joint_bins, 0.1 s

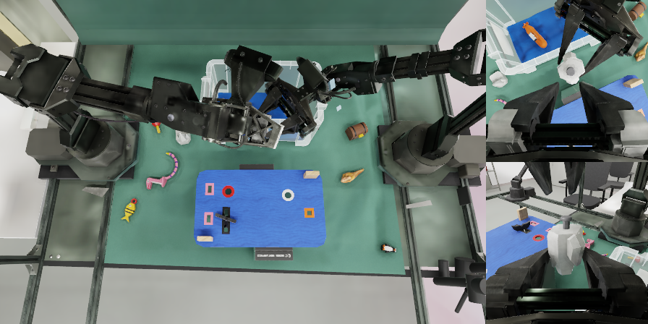R joints -20 4 36 -71 -61 45, -10 -3 222, -58 81 -10, 81 58 2, 42. L joints -18 12 -21 29 92 -81, -35 21 305, 44 -25 -86, -39 -92 6, 26. Camera -302 24 873, 30 2 -95, 2 -100 -1

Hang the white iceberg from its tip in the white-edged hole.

128 128 128 128 128 128 0 128 128 128 128 128 128 90
